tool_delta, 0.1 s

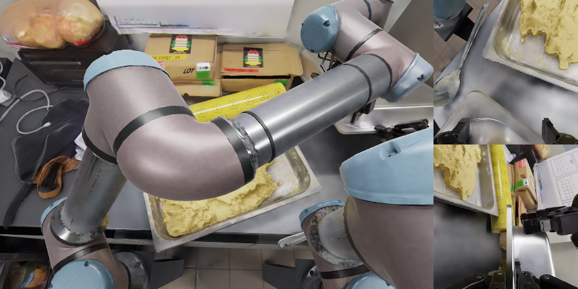R 429 552 303, -53 43 73, -1 -86 50, 11. L 331 558 360, 11 94 -33, -62 33 71, 88. Camera 769, -2 90 44, 100 3 0

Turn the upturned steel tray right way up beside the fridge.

R500500500500500500489 L500503497499499499500
